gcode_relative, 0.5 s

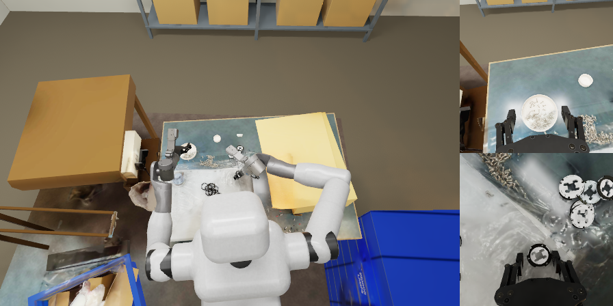R 434 -54 20, 27 23 -93, 64 -77 -1, 47. L 571 220 140, 80 -14 -59, -17 -99 1, 72. Camera -84 20 1268, 46 -3 -89, -10 -99 -2

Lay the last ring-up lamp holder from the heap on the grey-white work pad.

T1 G91 G1 X26.9 Y-3.8 Z37.6 A0.0 B0.2 C-9.6 S47.2
